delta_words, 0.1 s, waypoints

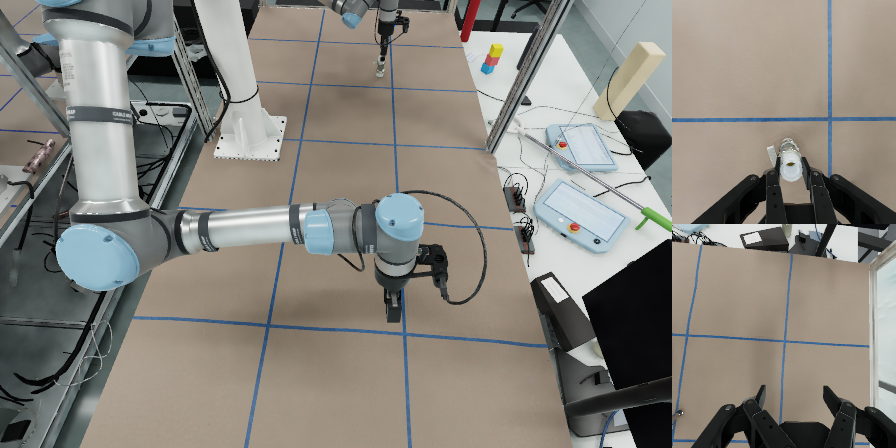R 126 747 309, 7 100 -6, -2 -5 -100, 88. L 229 905 1606, 0 100 0, -8 0 -100, 34. Camera 1004, 0 82 57, 100 0 0

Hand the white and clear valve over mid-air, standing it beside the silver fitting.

L up 31 near 11 tipaway 0 close 34
